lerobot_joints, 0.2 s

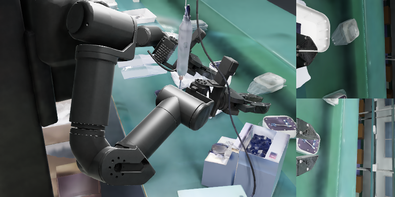R joints 22 -22 -7 -136 -34 34 -29, 477 -338 155, 93 -20 -30, -21 -98 0, 34. L joints -39 20 -55 -100 59 41 37, 562 -65 98, 75 -39 -53, -46 -89 0, 4. Camera -357 -933 754, 48 71 -51, 83 -56 0
{"right_j1.pos": 22.4, "right_j2.pos": -22.4, "right_j3.pos": -7.0, "right_j4.pos": -135.7, "right_j5.pos": -33.8, "right_j6.pos": 33.6, "right_j7.pos": -28.6, "right_grip.pos": 32, "left_j1.pos": -38.9, "left_j2.pos": 20.4, "left_j3.pos": -54.8, "left_j4.pos": -100.0, "left_j5.pos": 58.9, "left_j6.pos": 40.7, "left_j7.pos": 37.1, "left_grip.pos": 4}

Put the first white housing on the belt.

{"right_j1.pos": 22.4, "right_j2.pos": -22.4, "right_j3.pos": -7.0, "right_j4.pos": -135.7, "right_j5.pos": -33.8, "right_j6.pos": 33.6, "right_j7.pos": -28.6, "right_grip.pos": 31, "left_j1.pos": -43.5, "left_j2.pos": 18.6, "left_j3.pos": -54.3, "left_j4.pos": -92.6, "left_j5.pos": 57.8, "left_j6.pos": 40.1, "left_j7.pos": 31.1, "left_grip.pos": 0}
